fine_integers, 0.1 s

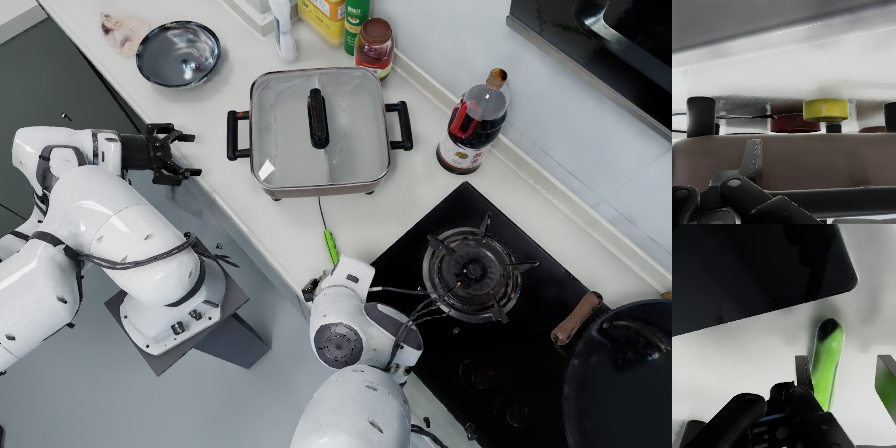R 246 193 37, 35 41 -84, -88 44 -15, 40. L 196 605 63, 78 -39 -49, 45 89 0, 87. Camera 72 2 979, 25 27 -93, 74 -68 0
24560,19280,3696,-14102,21747,2108,4013,19563,60517,6284,4849,20352,-2841,8749

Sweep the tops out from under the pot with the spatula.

24895,19491,3910,-14021,21716,2067,3991,19562,60523,6287,4830,20365,-2860,8751
